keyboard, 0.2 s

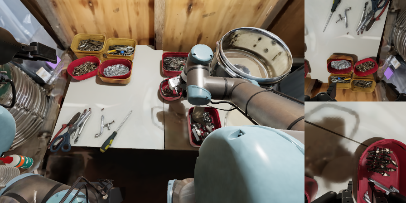R 160 698 400, -3 100 9, -34 -9 94, 31. L -304 340 298, 0 88 48, -100 0 -1, 87. Camera 762, 2 89 45, 100 -2 0

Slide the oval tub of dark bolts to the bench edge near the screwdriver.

R> f3 x1
